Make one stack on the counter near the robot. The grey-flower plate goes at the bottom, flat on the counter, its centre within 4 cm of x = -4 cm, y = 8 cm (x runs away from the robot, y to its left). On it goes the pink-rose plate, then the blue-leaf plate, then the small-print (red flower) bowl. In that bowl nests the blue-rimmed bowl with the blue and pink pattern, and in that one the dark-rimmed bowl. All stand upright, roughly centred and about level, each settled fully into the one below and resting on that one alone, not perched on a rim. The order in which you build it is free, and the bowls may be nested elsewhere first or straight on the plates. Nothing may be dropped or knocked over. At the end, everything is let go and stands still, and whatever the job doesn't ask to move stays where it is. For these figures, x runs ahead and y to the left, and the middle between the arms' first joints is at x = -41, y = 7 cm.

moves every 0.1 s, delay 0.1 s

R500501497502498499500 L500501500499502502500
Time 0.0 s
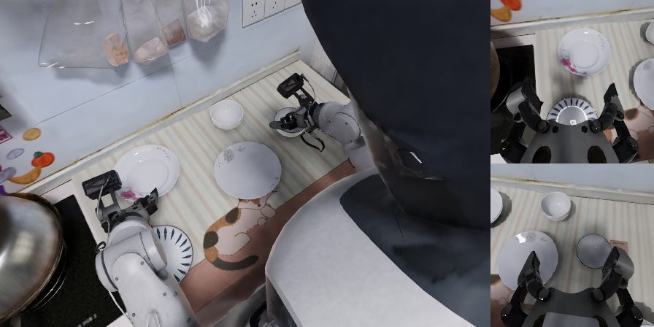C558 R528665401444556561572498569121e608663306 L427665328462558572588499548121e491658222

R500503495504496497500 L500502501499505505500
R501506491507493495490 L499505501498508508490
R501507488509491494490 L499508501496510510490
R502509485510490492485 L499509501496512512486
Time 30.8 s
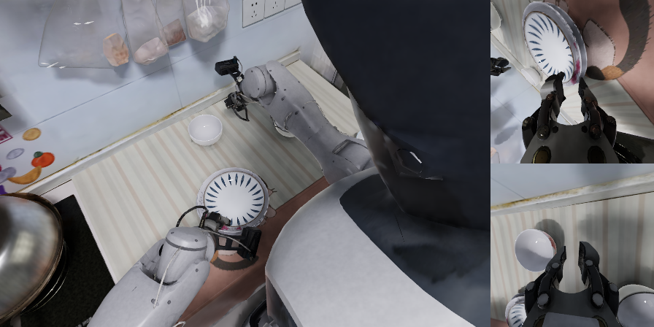C558 R485682423457580541584517552023e563646339 L479680314518581555476558422039e432611212

R488500487500501500500 L480480478500500500522
R489500489 L481483481499500501520
R490500490 L486487484499500500513
R493500492500501500500 L489489487
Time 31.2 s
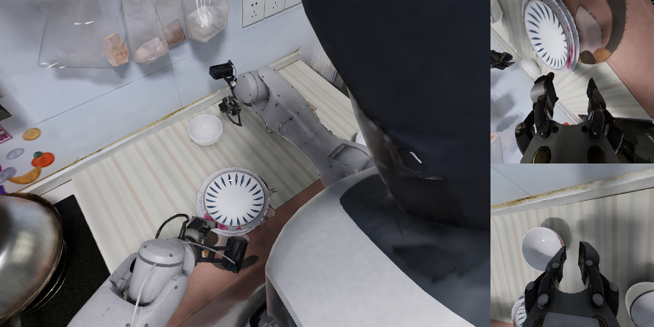C558 R482682419458580542584517551023e561646337 L473674308518581555476558422059e432601204

R495500494 L492493490
R494499495 L493494492499500500511
R495499495 L495495493499500500511
R495500495 L495495494500500500507
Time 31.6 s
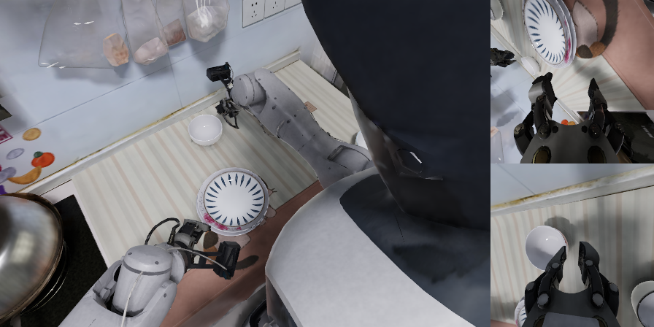C558 R480682418458581542585517551023e560647336 L469671305517582555476558422069e433595200

R496500496 L497496494
R496500496500501501500 L496497494
R497500496 L497497494
R497500495 L497496495
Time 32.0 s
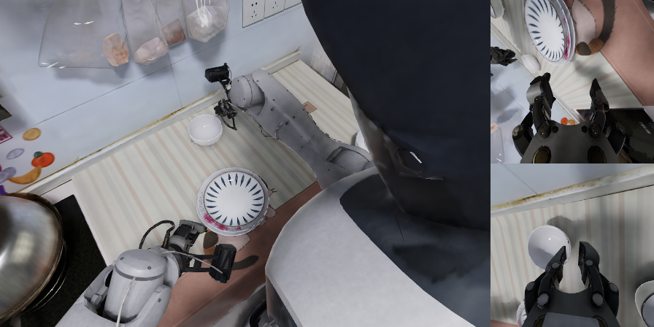C558 R479682416458580543585518550023e560647335 L468669303518581555476558422070e434592198

R497500497 L498498496
R498500498e502499504 L499499498
Re502499504 L501500498
hold
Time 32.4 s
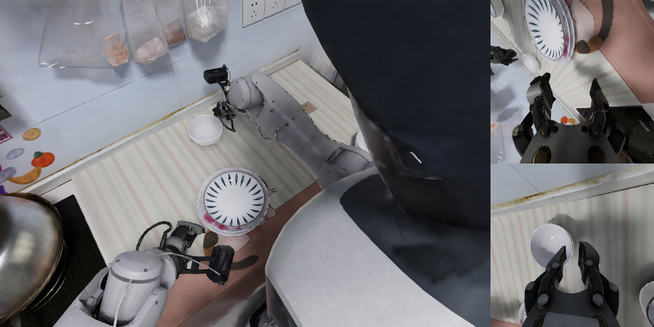C558 R479683415458580542585518550023e560647335 L467668302518581555476558422070e434590197

hold
hold
hold
hold
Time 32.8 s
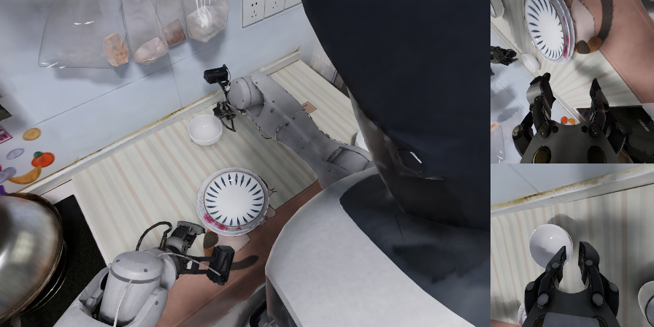C558 R479682416458580543585518550023e560647335 L468668302518582555476558422070e434590196

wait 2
R498506499
R497512498
R497518495
R497520494
R497518495
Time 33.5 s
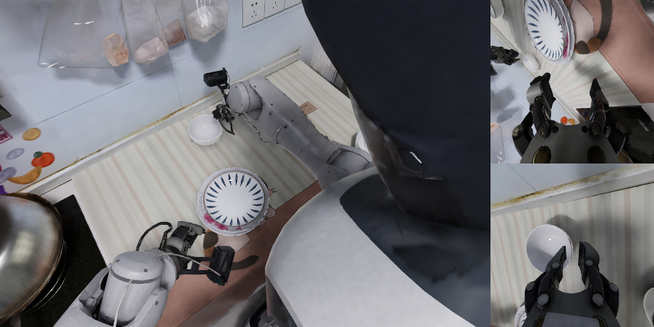C558 R478687415458580544585518550023e560647335 L468668302518582555476558422070e434590196

R497515496
R498509497499500499478
R499505497499500499478
R499501498499500500488
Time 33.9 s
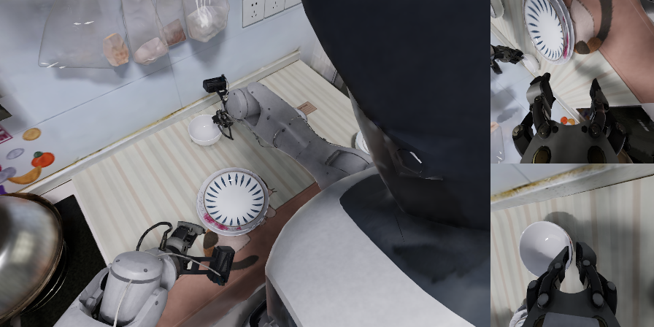C558 R477691415459580543585517549004e560647334 L468668302518582555476558422070e434590196

hold
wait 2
R500493499
R501487498
R501474499
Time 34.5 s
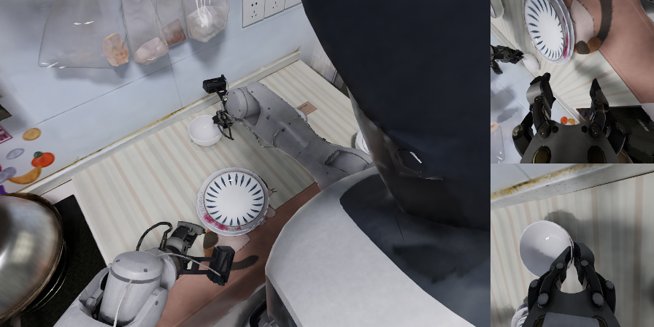C558 R477688413459581541585518549005e560647334 L468668302518582555476558422070e434590196

R501465498
R501464500
R500466500
R501480501
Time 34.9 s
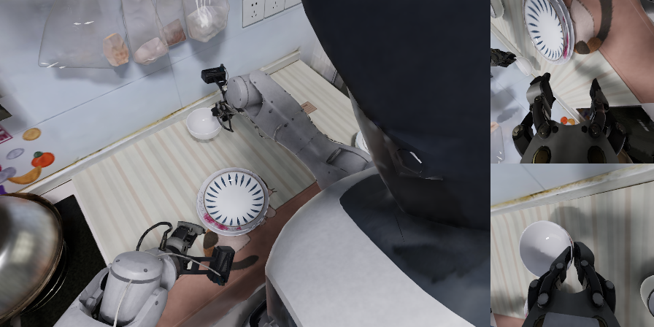C558 R478677412459581541585518549005e560647335 L468668302518582555476558422070e434590196

R500491502e503499505
R501499502
R501499502
R501498502
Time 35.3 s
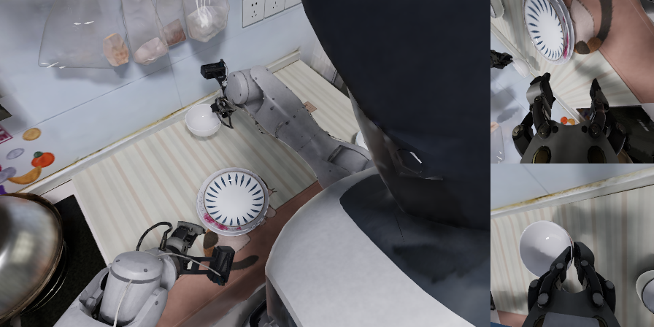C558 R477675412459581542585518549005e560646336 L468668302518582555476558422070e434590196

R501498502
R501498502
R500499501
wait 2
R503500490500496500497
R505499480500493500497
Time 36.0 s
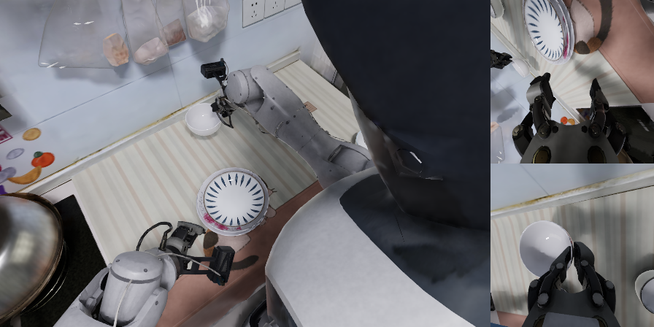C558 R478674411458580542584518551005e561647335 L468668302518582555476558422070e434590196

R508501470500490500497
R510502465500488500497
R511502466500488500497
R511502467500489499497
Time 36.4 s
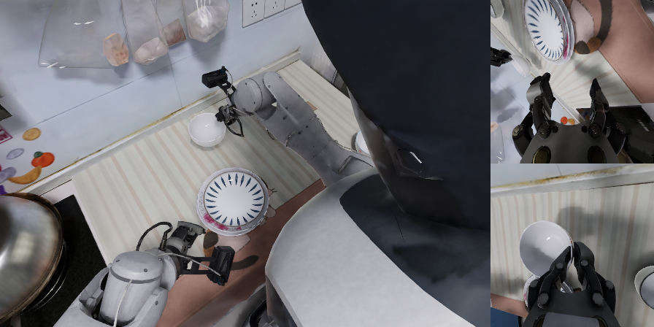C558 R482674397451580534574518565005e568653331 L468668302518582555476558422070e434590196

R511502465500488499497
R510501463500487500497
R508502475500492500497e521507500
R508502475500492500497e522505503
